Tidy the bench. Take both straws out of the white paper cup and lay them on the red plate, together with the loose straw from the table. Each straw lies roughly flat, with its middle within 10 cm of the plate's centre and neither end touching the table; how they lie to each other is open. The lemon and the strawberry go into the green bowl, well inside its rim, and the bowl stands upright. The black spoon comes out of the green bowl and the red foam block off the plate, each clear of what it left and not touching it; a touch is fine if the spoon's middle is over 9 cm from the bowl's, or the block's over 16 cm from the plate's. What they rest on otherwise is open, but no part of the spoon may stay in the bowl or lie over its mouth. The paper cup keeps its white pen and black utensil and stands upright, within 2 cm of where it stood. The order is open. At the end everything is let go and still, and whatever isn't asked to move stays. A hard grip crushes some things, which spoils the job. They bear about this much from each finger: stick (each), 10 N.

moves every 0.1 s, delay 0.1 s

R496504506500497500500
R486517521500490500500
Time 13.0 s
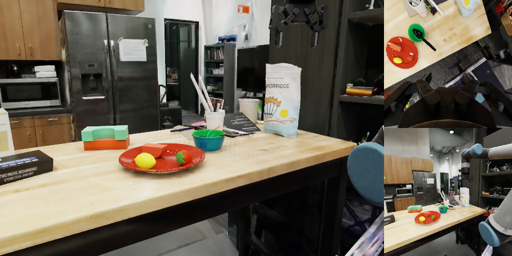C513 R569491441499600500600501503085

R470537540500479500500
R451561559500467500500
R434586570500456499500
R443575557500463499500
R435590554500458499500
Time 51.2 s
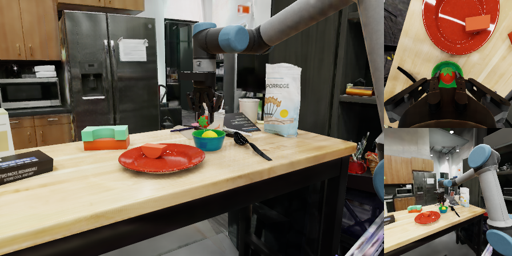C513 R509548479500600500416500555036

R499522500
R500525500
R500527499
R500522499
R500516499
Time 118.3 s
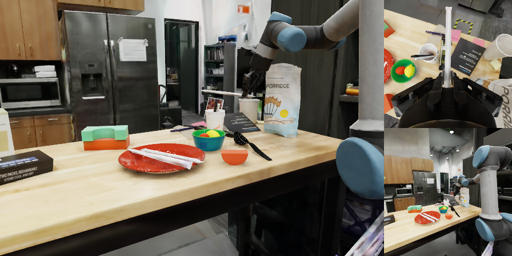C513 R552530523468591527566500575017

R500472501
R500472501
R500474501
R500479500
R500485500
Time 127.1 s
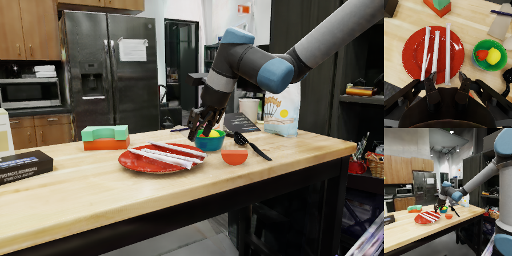C513 R503552445468591526564500577060

hold
R496491498
R487470491
R477442481
R470417469
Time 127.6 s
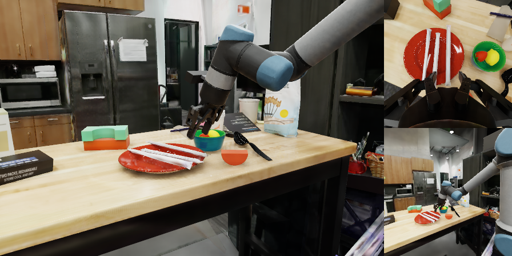C513 R501549444467591527564501577060

R470404461
R476413462
R484437470
R491461480
R496479488
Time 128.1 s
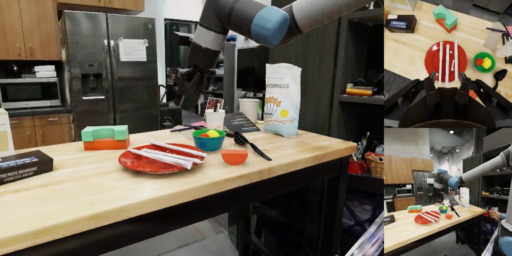C513 R494525435467591527564501577060

R498491493
R499496496
R499499497
hold
hold
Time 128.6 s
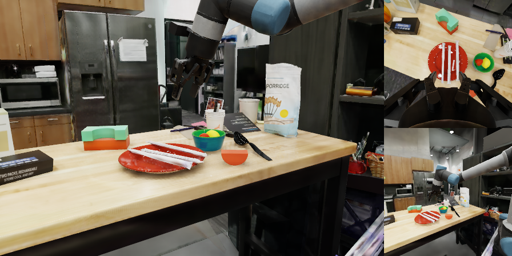C513 R493521433467591527564501577060

hold
R500502501
R501502501
R501502501
R501502501
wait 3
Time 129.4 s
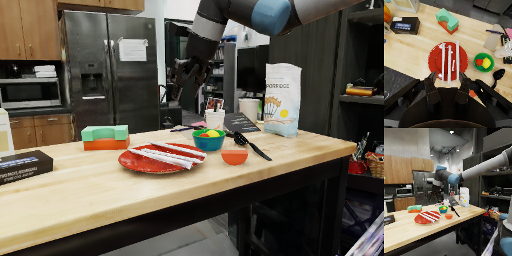C513 R493521433467591527564500577060

hold
hold
hold
hold
hold
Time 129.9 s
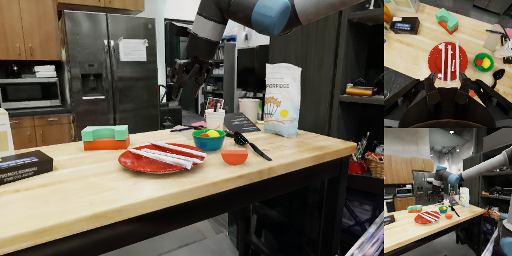C513 R493522433467591527564500577060

hold
hold
hold
hold
hold
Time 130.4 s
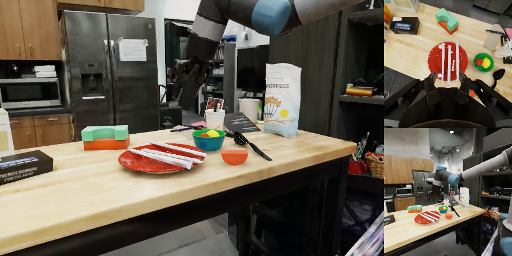C513 R493522433467591527564501577060

done
